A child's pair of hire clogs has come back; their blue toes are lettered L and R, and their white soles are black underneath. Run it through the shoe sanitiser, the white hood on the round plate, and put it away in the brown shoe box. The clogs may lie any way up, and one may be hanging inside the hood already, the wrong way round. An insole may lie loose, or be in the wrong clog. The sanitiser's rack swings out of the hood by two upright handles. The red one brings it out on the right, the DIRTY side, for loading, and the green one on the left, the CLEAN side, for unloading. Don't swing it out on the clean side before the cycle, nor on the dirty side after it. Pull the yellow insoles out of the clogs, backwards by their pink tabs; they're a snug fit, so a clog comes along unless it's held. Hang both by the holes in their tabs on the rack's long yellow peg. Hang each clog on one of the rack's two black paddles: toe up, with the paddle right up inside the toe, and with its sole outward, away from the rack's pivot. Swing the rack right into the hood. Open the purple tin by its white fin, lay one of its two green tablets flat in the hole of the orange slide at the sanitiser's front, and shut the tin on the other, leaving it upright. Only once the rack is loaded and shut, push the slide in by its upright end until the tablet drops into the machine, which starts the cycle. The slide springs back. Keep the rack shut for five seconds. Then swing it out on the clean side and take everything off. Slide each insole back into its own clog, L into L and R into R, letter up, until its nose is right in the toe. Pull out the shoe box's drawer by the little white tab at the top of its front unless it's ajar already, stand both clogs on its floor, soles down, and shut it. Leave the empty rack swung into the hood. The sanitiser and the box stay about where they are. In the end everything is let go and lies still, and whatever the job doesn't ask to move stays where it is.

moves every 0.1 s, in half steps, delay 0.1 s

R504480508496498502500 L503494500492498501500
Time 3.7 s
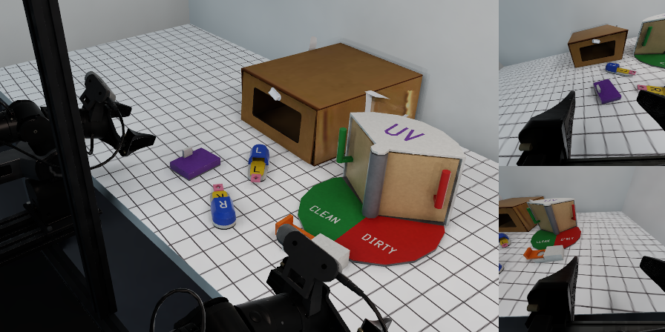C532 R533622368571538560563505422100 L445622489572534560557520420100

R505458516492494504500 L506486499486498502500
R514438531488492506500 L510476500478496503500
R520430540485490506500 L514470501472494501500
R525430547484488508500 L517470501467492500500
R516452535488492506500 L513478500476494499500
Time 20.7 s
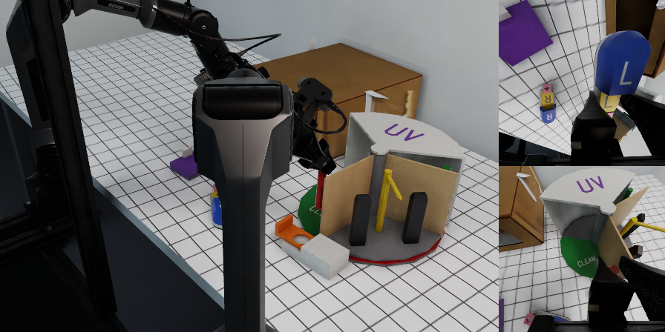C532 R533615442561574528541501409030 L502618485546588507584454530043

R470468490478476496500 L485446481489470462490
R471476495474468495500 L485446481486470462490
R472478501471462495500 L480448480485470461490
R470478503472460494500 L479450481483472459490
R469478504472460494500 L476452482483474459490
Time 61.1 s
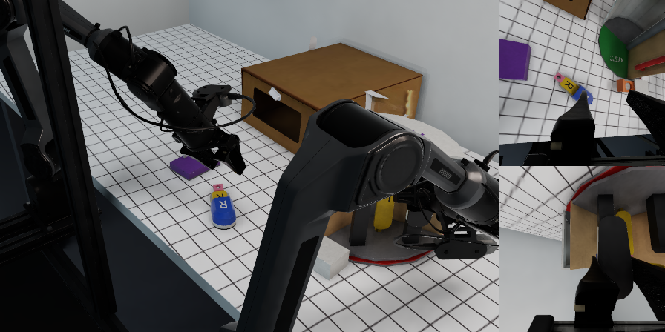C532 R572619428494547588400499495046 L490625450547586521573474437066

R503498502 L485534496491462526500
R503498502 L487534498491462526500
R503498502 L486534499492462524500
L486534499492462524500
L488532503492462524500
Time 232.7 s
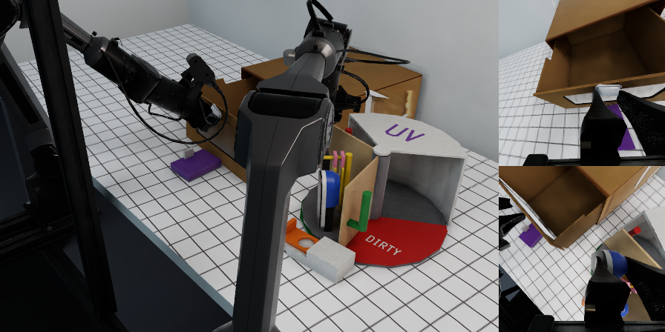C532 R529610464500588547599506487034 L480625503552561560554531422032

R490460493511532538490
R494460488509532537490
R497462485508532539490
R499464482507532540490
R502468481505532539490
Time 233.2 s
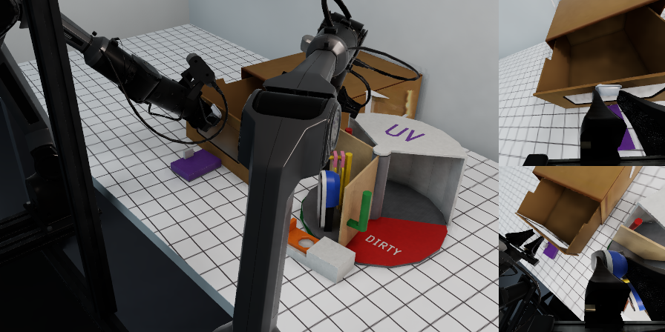C532 R528606463489585552589532467034 L480625503552561560554531422032

R503468480505532539490
R505468476504532538490
R507466475504532538490
R508466473504532538490
R508468473504532538490
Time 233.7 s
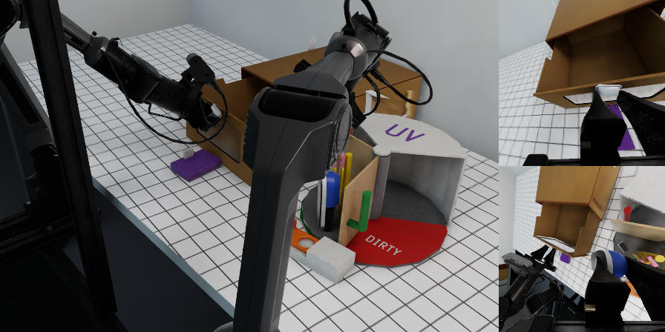C532 R530602460480580556567553449034 L480625503552561560554531422032

R509468472504532538490
R511468473504532538490
R512468471504532538490
R512468471503532540490
R511470468503532540490 L500500500500498500516
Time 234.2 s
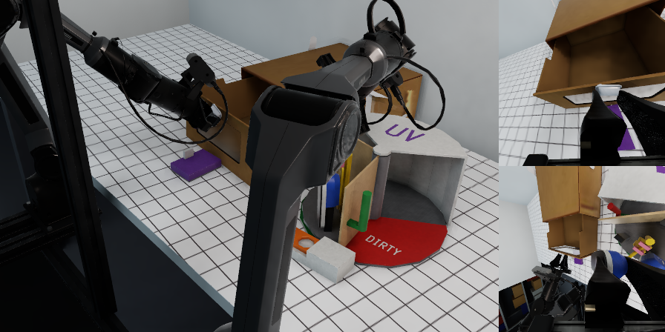C532 R533599455474574562538567436034 L480625503552561560554531422032

R511470468504532538490 L500500500500500500516
R511470468504532538490 L500500500500498500513
R513468470504532538490 L493508500
R513468470504534538490 L486506495
R513470470504532538490 L481500488501500506500
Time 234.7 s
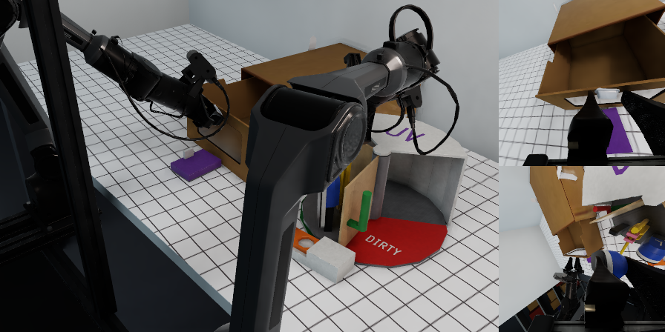C532 R537596450471567568504572431034 L482623504553560560555529422047

R513470470505532536490 L476494479502502507500
R513470470507532538490 L473490472503504510500
R512472471506530535490 L494490458505510514500
R511472473506528532490 L514490445505518519500
R509474479505524526490 L523492450507518518500
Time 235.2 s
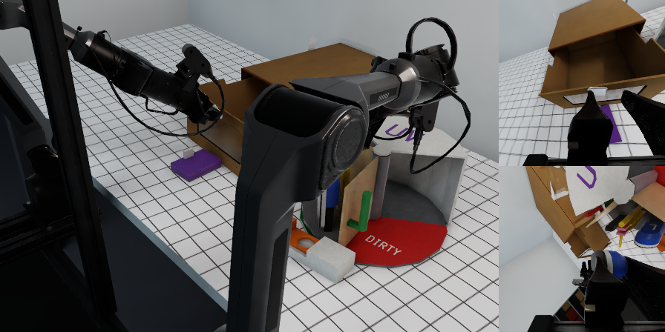C532 R541593444471559575471570434034 L482617497556559558553529420047

R507476480506522525490 L527492445504520521500
R509478482507522523490 L529494442502520524500
R510478480506522525490 L534498435501522526500
R507478488505518516490 L520512455500516523500
R508478486507518518490 L523516457495516524500
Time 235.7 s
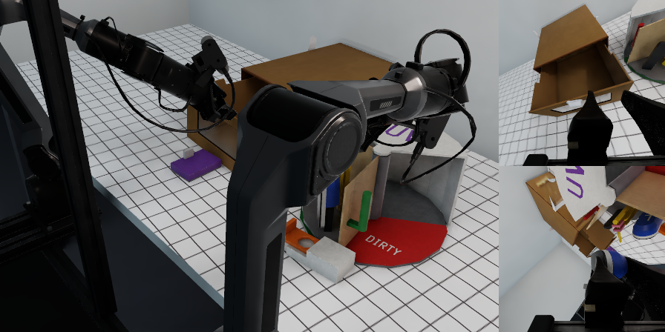C532 R543591440473554580451564441034 L491610485560562551538533414047

R508478483507520520490 L533518450491518526500
R509480482507522523490 L541516443487520528500
R509480482507522523490 L550518440483522522493
R509478482507522523490 L555522444481522518493
R509478482506522525490 L561524443479524514500
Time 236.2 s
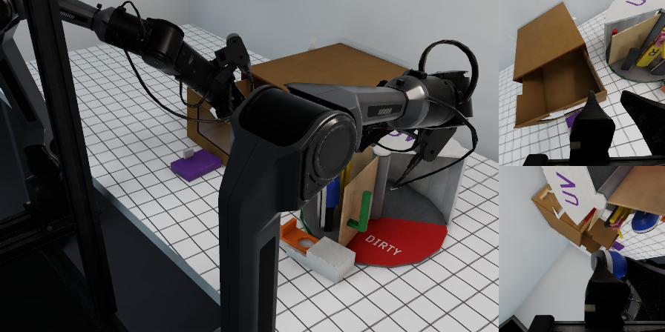C532 R545590437476549584435556449034 L500608475559571538526528408043

R508480486507518518490 L543524460486518512500
R507482488507518518490 L547524461485518506500
R507482485507518520490 L555522461486518502500
R508482483507520523490 L568520454483520499500
R505482486507516518490 L551520463487518500500
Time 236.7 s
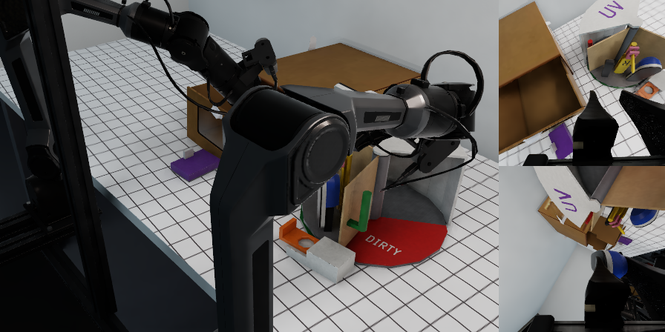C532 R547589435480544587422547458034 L512609465561576522515516402041

R505482486507516518490 L549522462487516498500
R507482485508518519490 L556522457488518496500
R507482485509520522490 L562522452486518495500
R504482488507516518490 L549520459491516496500
R504482488508516519490 L542524464492514497500
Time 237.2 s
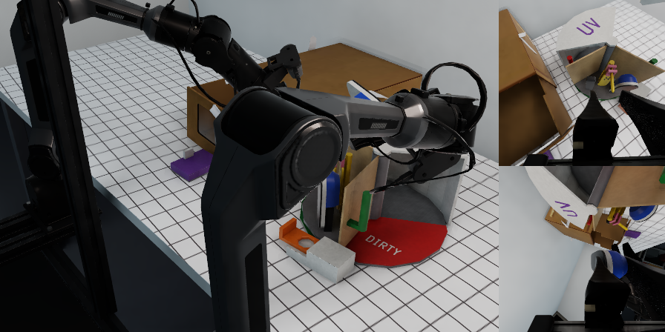C532 R548588432485540590413538469034 L524609457566574508506505400041

R505484486507518520490 L537528468494512498500
R505484486509518522490 L536530469494510498500
R505484486508516519490 L531530473496510499500
R503484490506510512490 L520526480498508499500
R503484490506512515490 L514528488502506501500
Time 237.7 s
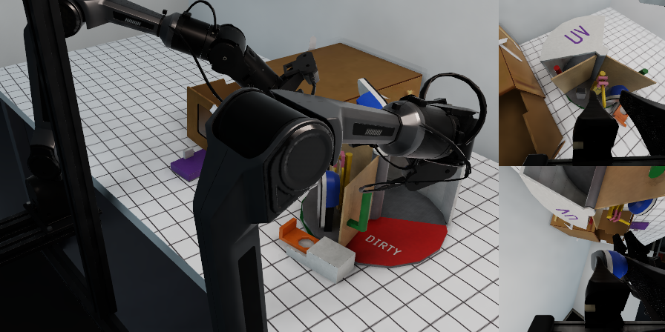C532 R550588430489536593406527479034 L531611452569572501502500400041

R501486488508516519490 L513532492
R502486487509518522490 L513534492502504504500
R504486488508516519490 L511532496
R505484486509518524490 L506526495
R505484484511524531490 L502522497
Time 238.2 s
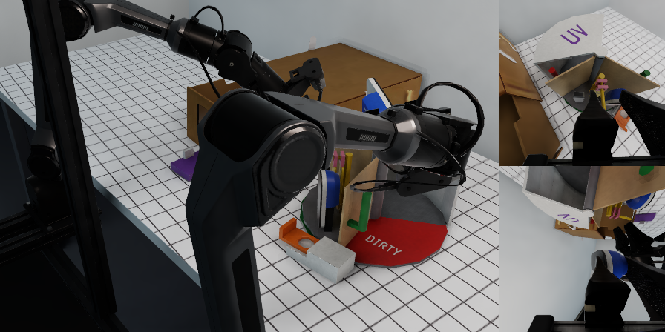C532 R551587429494533594402516488034 L534613451569572500501500400041

R504486485511522531490 L501520496
R504486488511520526490 L501522496
R502486491508512516490 L500522497
R500486493506508509490 L500522497
R499486494505504504490 L500522497
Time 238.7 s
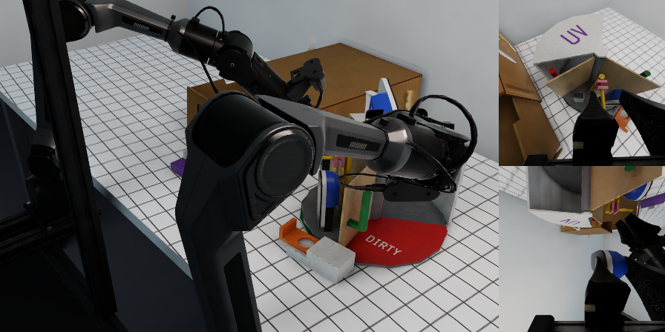C532 R552587427500529596400501499034 L534613451569572500501500400041

R498488496505502504490 L500522497
R498488496 L500522497
R498488496 L500520497
R498488496 L497516498
R495488496 L497512498
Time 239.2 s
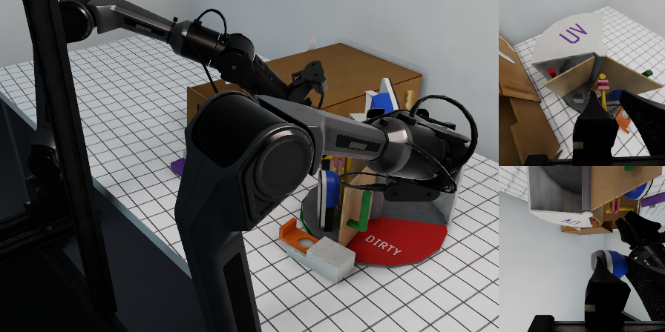C532 R552587427500528596400500500034 L535614451569572500500500400041

R495488496 L497508498
R494490498 L497508498
R494490498 L497508498
R494490498 L497508498
R494490498 L496508499
R494490498 L496508499
R494492498 L496506499
R494492498 L497506498
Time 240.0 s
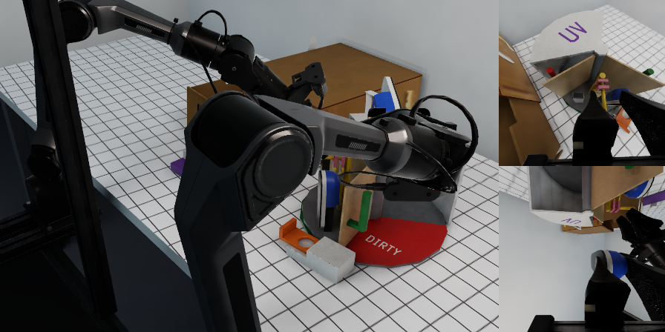C532 R552586426501528596400499501034 L534615451569572500500501400041

R494496498 L498504499
R496496499 L498504499
R496498499 L498504499
R496496499 L498504499
R496496499 L498504499
R496496499 L497504500
R496498499 L497504500
R496496499 L498504499
R496498499 L497504500
L497504500
L497504500
L500506500500502500500
L503508500
L508512499501502496500
L511516498
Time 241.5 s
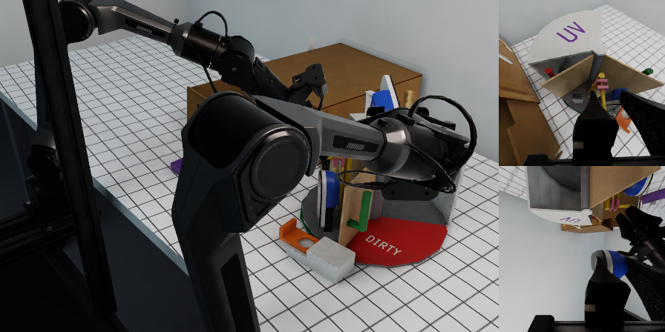C532 R552586426500527596400499501034 L535615451569572499498501400041

L514516498501502496500
L514516501
L513516502
L513514502
L514512501
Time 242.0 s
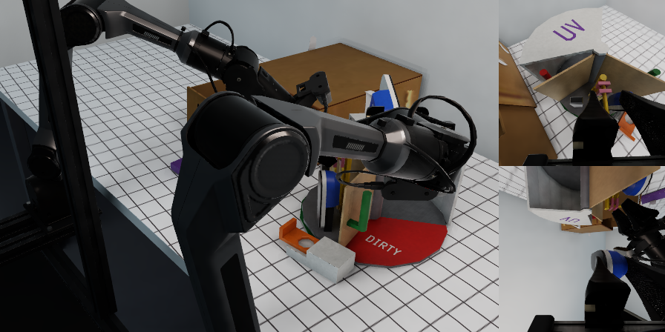C532 R551586426500527596400499501034 L537619450570571499498501400041

L516508499
L514502501
L512500501
L509496502
L507494500
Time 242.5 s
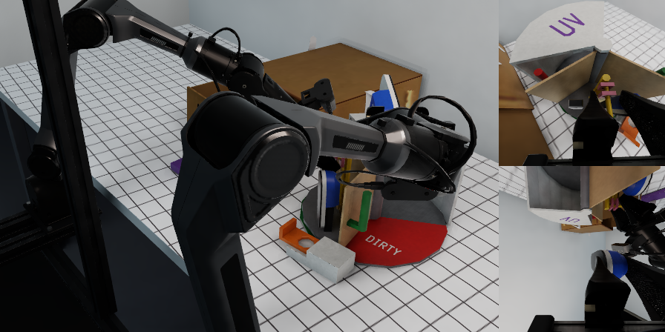C532 R551586426500527596400499501034 L539622450570572499497501400041

L506492502
L506492502
L504494501
L504494501
L504494501502500497460
L504494501502500497460
L503494502501500498476
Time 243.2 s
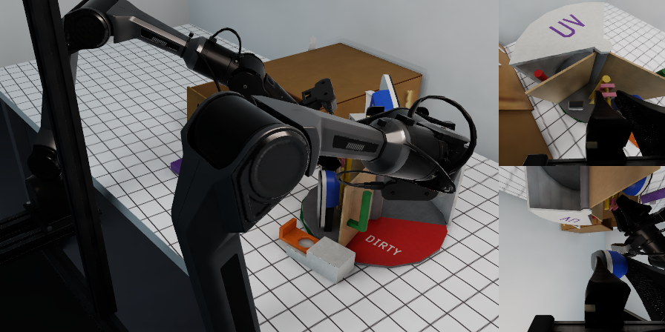C532 R551586426500527596400499501034 L539622450570571499498501400023

L502496501501500498482
L502496501501500498482
L502496501501500498482
hold
L502496501
L502496501
hold
L497496500
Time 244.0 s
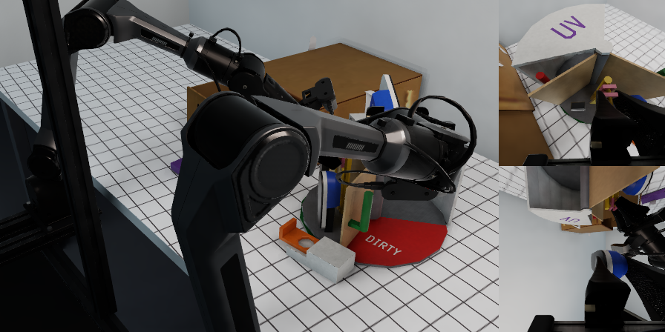C532 R551586426500527596400499501034 L540621451571571499498501400020

L492494501
L477496500
L463496502
L453494502
L450494502
L448496503
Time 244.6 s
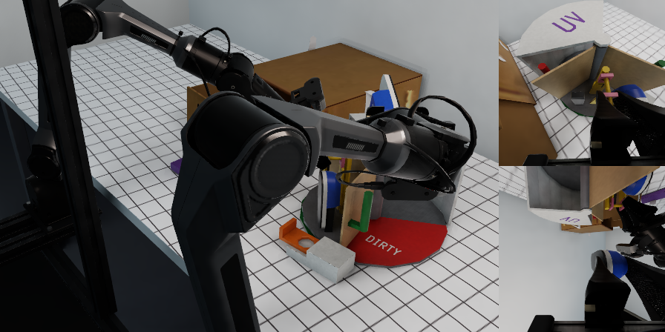C532 R551586426500527596400499501034 L534621451571571499498502400020

L446496502
L446490502
L446486502
L459460504492496501490
L474436505483490502490
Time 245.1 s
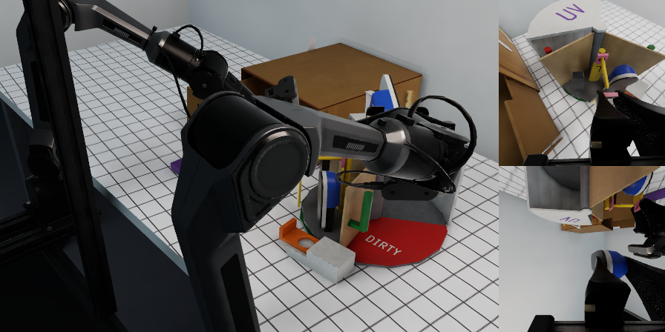C532 R551586426500527596400499501034 L523620451571571499498501400020

L484420501472488507490
L490410500463488509490
L492436501471492508490
L492446497467496507490
L496446495461496508490
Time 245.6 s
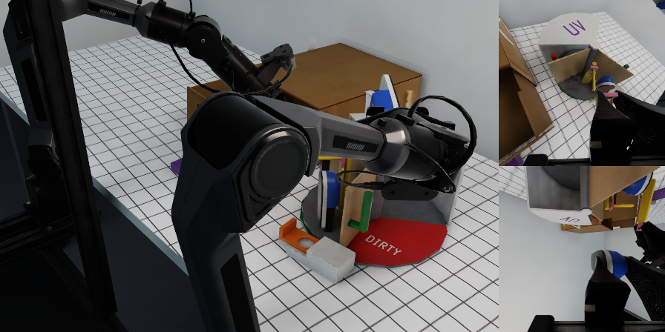C532 R551586426500527596400499501034 L521606450569572491505483402020

L502440494455498506490
L508440493451500505490
L514448495451500505490
L517454498450502502490
L522456501450502500490
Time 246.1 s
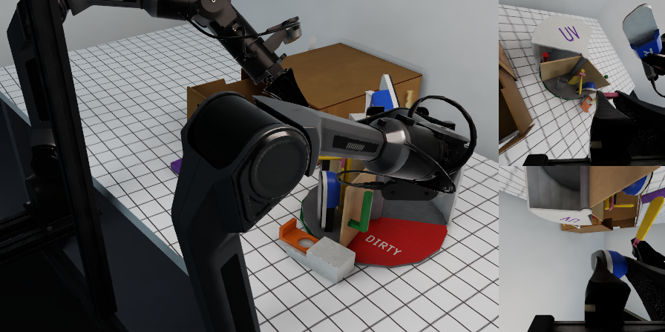C532 R551586426500527596400499501034 L523594450567568471509454412020

L526454505451502498490
L530454510450502497490
L532454514449502494490
L534458521450502492490
L536458525452502491490
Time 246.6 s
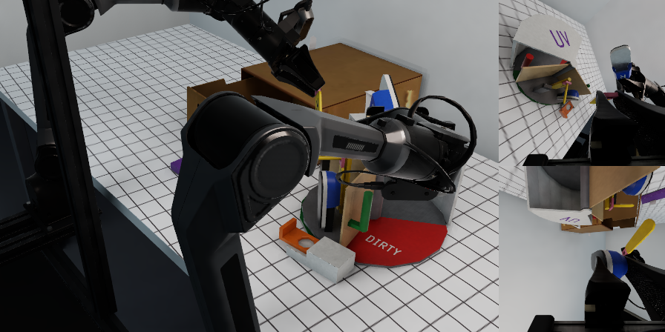C532 R551586426500527596400499501034 L530586453569554452510426433020

L535460529450502490490
L533462530453502489490
L521468521466502492490
L518472519472502491490
L515476517474504491490
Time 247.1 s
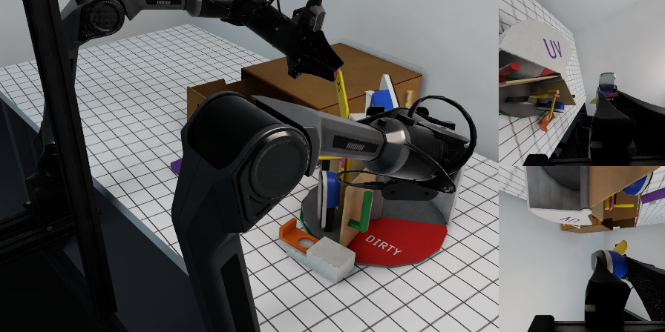C532 R551586426500527596400499501034 L539581459573534441509410458020

L514478518476502492490
L509480517479502491490
L508480513483502492490
L504480511486504492490
L504482511486504492490
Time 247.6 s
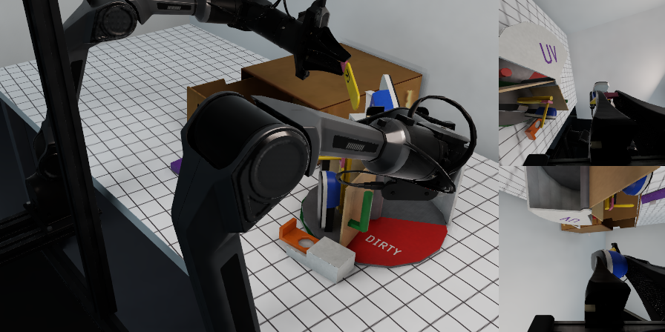C532 R551586426500527596400499501034 L542580463575524438507405471020

L503482512486504492490
L503482512488502493490
L500484507490504493490
L498484503495504494490
L494484501496504495490
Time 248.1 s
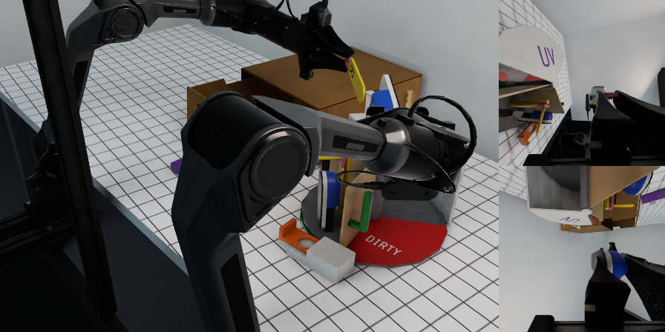C532 R551586426500527596400499501034 L544579465576519438505403478020

L493486500498504496490
L493486500498504496490
L493486500498504496490
L493486500498504496490
L493486500498504496490
L493486500498504496490
L496488499
L497492500
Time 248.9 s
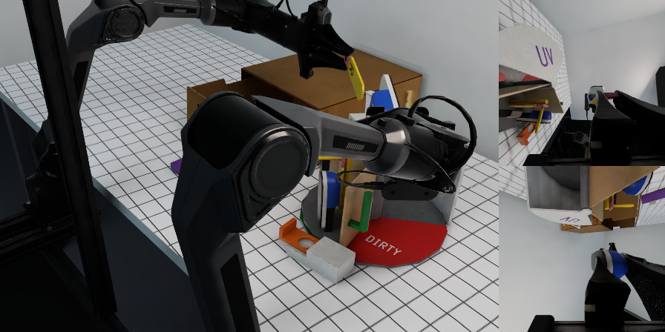C532 R551586426500527596400499501034 L544578465575518437504403478020

L498496499
hold
hold
L507498498
L514496495
L526496492499502502490
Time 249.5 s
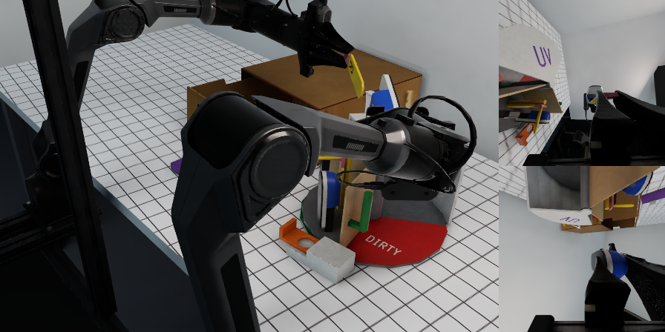C532 R551586426500527596400499501034 L544577465575517436503402478020

L534498488499504504490
L526502489
L521506486501504506490
L521508486
L517508488
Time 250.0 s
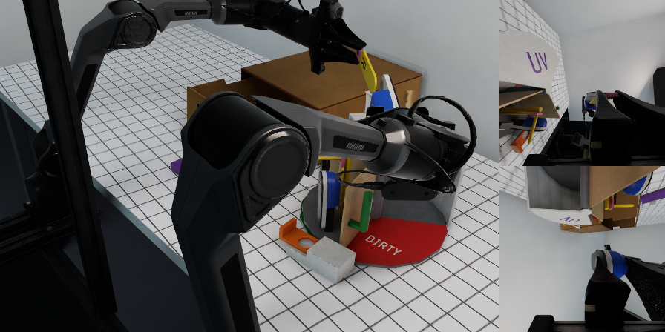C532 R551586426500527596400499501034 L549576465574516435503402479020

L515508487
L515508487
L514508488
L512510487
L514510485503502502490
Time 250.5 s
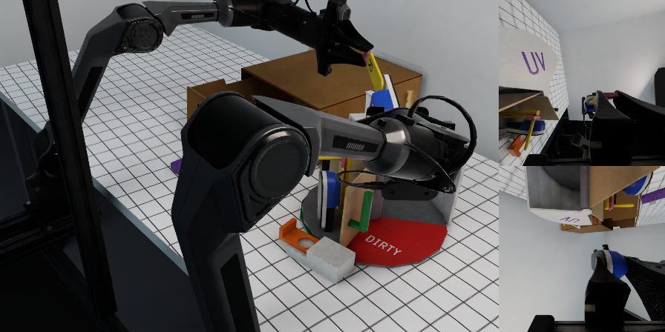C532 R551586426500527596400499501034 L552576463573516434504402480020

L512508487
L511508488
L509508492
L508508493
L505508494
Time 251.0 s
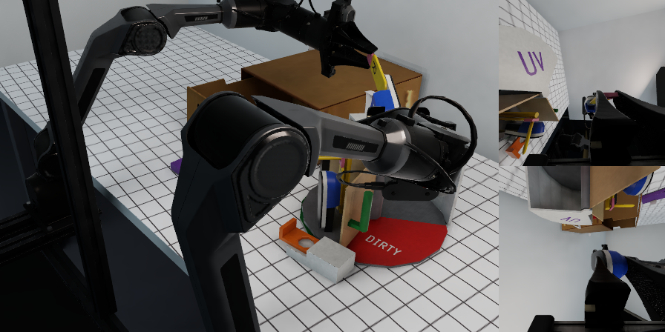C532 R552586426501527596400499501034 L553577462572517433503402479020

L505508494
L505508494
L505508494
L504508495
L504508495
L504506495
L504508495
L504508495
L504508495
L504508495
L505508494
L506508492
L507508488
L508508486
L509510482500500503490
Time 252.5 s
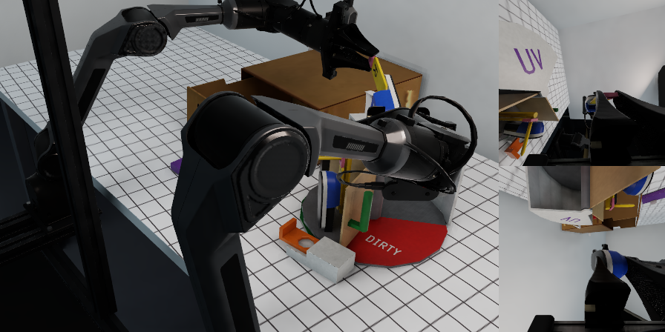C532 R552586426501527596400498501034 L553577460571518432504402478020

L507510480
L507512480500500503490
L506514479500500503490
L505512474500502503490
L504512465500504503490
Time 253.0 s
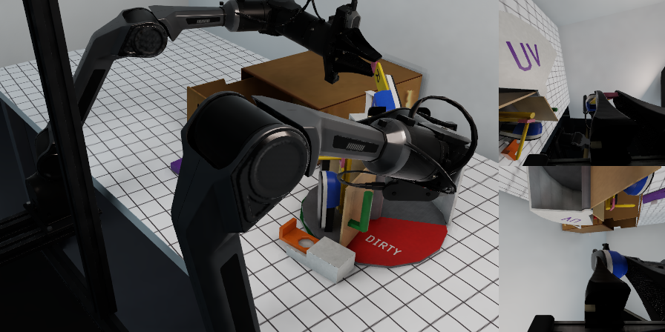C532 R552586426501527596400498502034 L554578456570519431504403478020

L502510464
L502510464
L501510466
R498496503 L501510463
R498496503 L500510457498506503490
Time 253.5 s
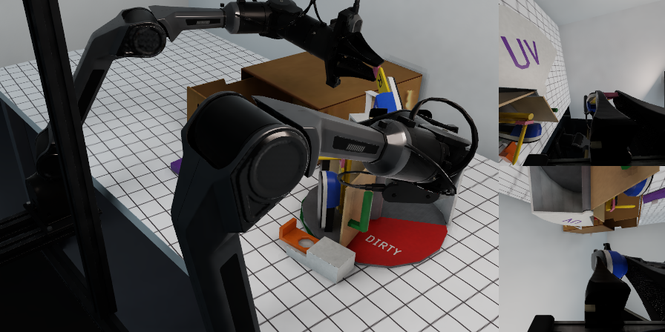C532 R553586425502527596400497503034 L554579454571519432504403477020

R495496504 L499512452498506503490
R495496504 L498512453498506503490
R495496504 L499512449496508505490
R494494505 L498514446496508505490
R494494505 L498514446496508505490
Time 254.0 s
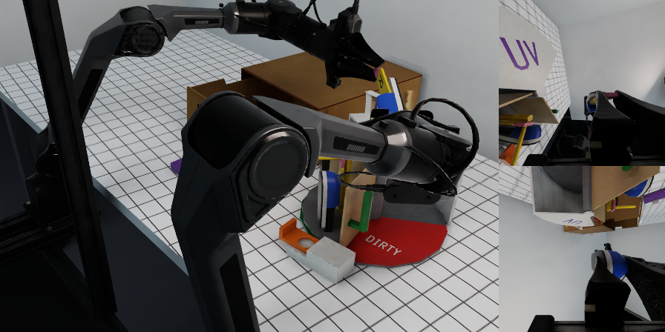C532 R553586425503527596400497503034 L554579454572519433504403476020

R492494507 L499514449496508505490
R492494507 L498512450496510505490
R490494507 L495512451496510505490
R490494507502496497490 L495512451496510505490
R490494507 L495512451496510505490
R490492507501496496490 L495512451496510505490
R490492507501496496490 L495510451496510505490
R490492507502496497490 L495510451496510505490
R490492507502496497490 L495510451496510505490
R490492507501496496490 L495510451496510505490
R490492507502496497490 L495510451496510505490
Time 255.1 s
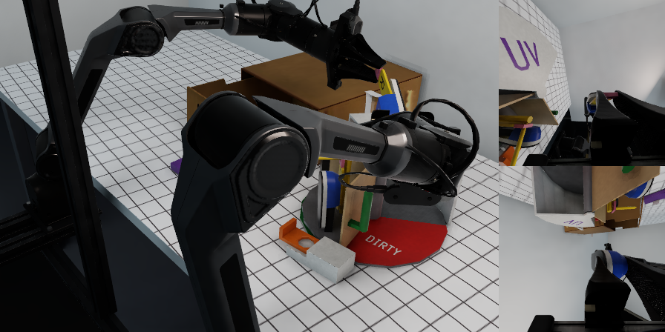C532 R553587425503528596400497504034 L555580454573519434504403476020

R490490507504496495490 L495508454496510505490
R490490507504494495490 L492508454496510505490
R490490507502494494490 L492506454498510503490
R488490509502494494490 L492508454498510503490
R488490509504494495490 L492506454498512503490
R488490509504494495490 L492506454496512505490
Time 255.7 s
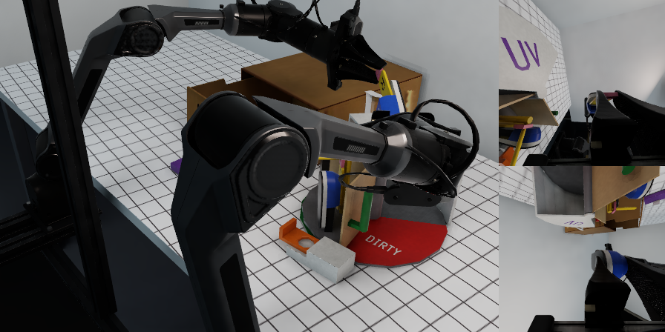C532 R554587425503528596400497505034 L555580454573519435504403476020

R488490509504494495490 L492506454496512505490
R488490509504494495490 L492506454498512503490
R488490509504494495490 L492506454498512503490
R488490509504494495490 L492506454498512503490
R488488509504494495490 L500500500500500500490
R488490509504494495490
R488490509504494495490 L499500494
R488490509504494495490 L499500494
R490488507504494495490 L501500496
R488490509504494495490 L504502495498504503490
R490490507502496497490 L505502496496508505490
R490490507502496497490 L508504496495510506490
R490492507 L508506499494512505490
R492494504 L511504506495510504490
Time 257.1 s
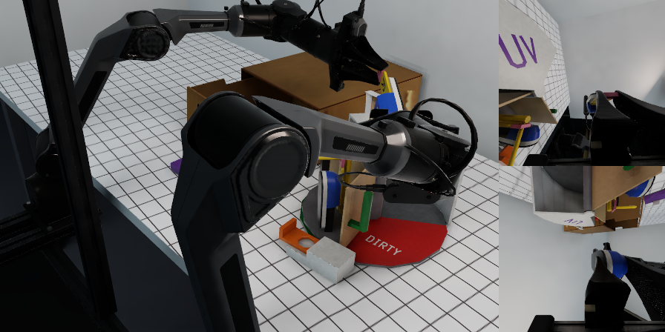C532 R553586426503527596400498504034 L556580452569519430505403478020

R493494502 L508502509496506505490
R490494503 L504504511496504505490
R489496502501494496490 L502504511496502505490
R489496502501492496490 L500504513
R489496502499492494490 L499504512
